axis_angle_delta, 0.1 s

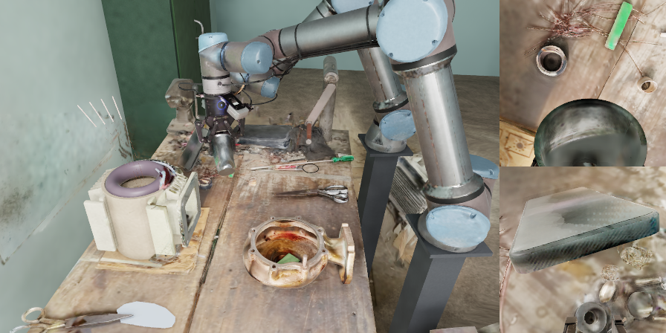R 643 -226 35, 27 13 -96, 44 -90 0, 31. L 607 46 169, -4 14 -99, -97 -26 1, 64. Camera 555 996 713, -2 -84 -53, -100 3 0

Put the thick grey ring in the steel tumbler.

right position: 1.2 0.8 -1.5; gripper: 3.8
left position: 0.0 0.0 0.0; rotation: 0.90 0.02 0.44 0.1; gripper: 2.5
